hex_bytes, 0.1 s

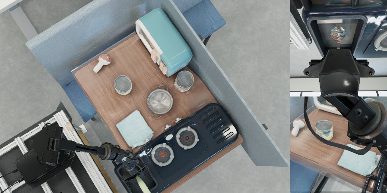R -20 1399 -61, 32 81 -49, 84 -1 54, 18. Camera 1475, 0 99 17, 100 0 0

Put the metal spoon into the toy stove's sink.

8167F9823800800800FFF
